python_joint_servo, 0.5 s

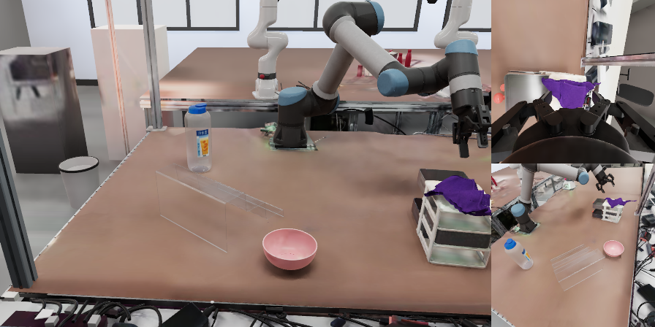R joints -154 -58 79 -147 -105 -70, 700 415 252, 62 0 -79, 79 1 62, 85. Camera 1681 -124 632, -92 -4 -40, -4 100 0
arm.servo_j([-2.691, -1.007, 1.387, -2.566, -1.840, -1.215])
arm.gripper.move(0.085)

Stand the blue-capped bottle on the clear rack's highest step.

arm.servo_j([-2.929, -1.123, 1.477, -2.485, -1.766, -1.165])
